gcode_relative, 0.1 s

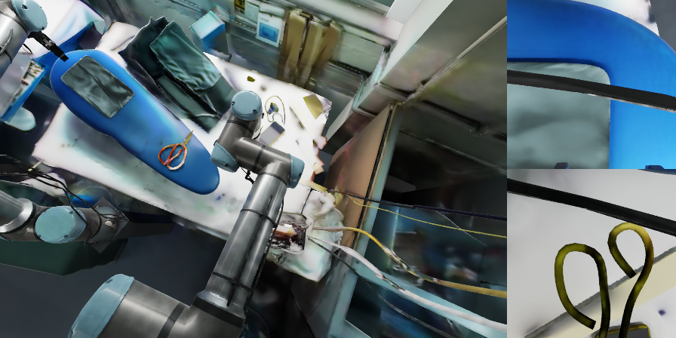R 593 -5 169, 0 0 -100, 29 96 0, 22. L 425 791 219, 0 0 -100, 0 100 0, 50. Camera 385 -192 984, 18 15 -97, 62 -79 0

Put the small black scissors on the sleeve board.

T1 G91 G1 X-0.6 Y2.6 Z0.0 A0.0 B0.0 C0.0 S0.1
T2 G91 G1 X0.0 Y0.0 Z0.0 A0.0 B0.0 C0.0 S50.2
